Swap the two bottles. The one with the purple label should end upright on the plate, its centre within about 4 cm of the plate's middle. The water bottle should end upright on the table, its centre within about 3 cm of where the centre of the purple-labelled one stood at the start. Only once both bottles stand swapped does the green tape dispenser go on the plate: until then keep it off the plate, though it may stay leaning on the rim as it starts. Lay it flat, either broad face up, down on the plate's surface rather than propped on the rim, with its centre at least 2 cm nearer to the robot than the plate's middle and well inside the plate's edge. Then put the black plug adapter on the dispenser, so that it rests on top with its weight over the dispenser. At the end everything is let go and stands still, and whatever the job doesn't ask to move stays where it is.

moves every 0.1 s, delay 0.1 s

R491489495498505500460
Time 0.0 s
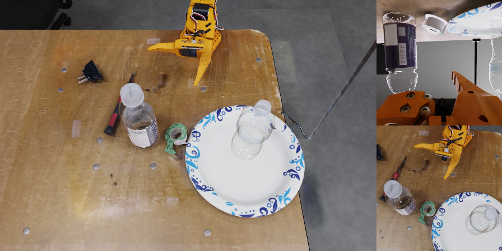C563 R500625337485530406599498484114

R483477489495509499460
R474471484495512499460
R468468480494513499475
R465469478494513500487
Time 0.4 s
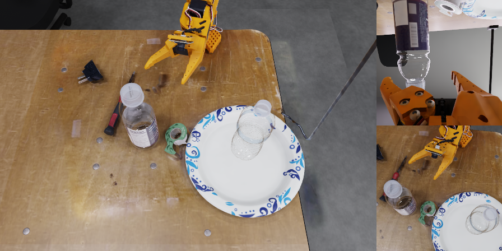C563 R492615333473523407596497471067

R464471478494512500495
R479484487496507499500
R495495495
R501499498
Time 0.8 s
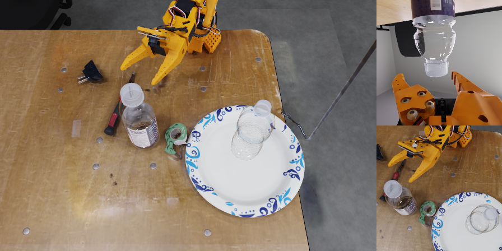C563 R481606326460518410591495459059

R501498499
R501498499
hold
hold
hold
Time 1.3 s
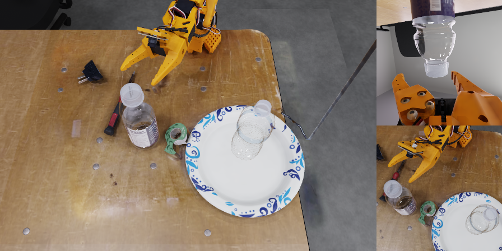C563 R481606326460517410591494459059

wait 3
R496501491
R493502483
R493504483
R496503491
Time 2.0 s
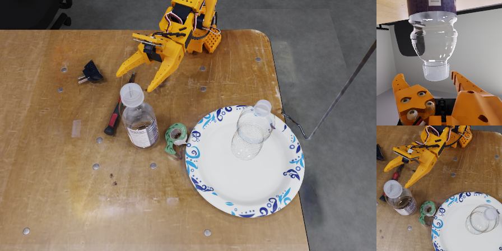C563 R479606322460517410591494459059

R498502493
R498501491500499500500
R498502491
R499501493
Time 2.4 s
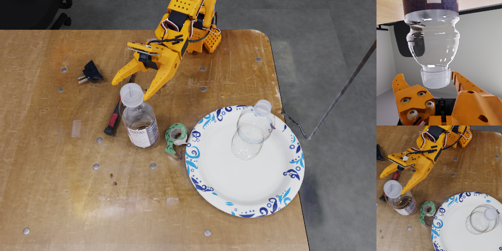C563 R477607318460517410591494459059

R500501493
R500501492
R501502492501499500500
R501501494
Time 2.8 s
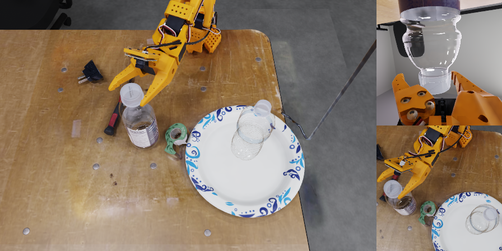C563 R476607316460517410591494459059

R501500497
R502501499
R502501500
R502501500
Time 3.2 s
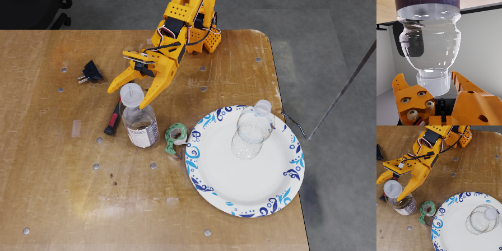C563 R476607315461517410591494459059

R502501500
hold
hold
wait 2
R495500501500502501460
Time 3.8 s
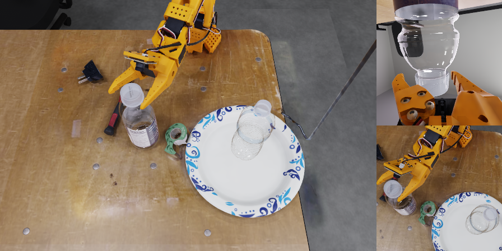C563 R477607314461517409591494460059

R491501502500503501460
R493501503500503500460
R495501502500502500463
R495501502500502500463
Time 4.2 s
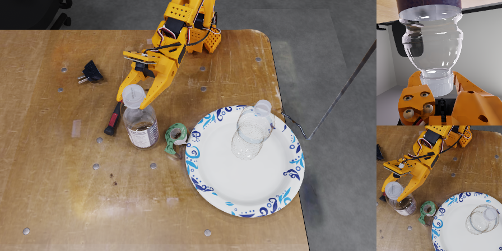C563 R476607314461516409591494460038

R495501502500502500463
R496493502
R497485502
R501478498500499501490
R504472494499498501490
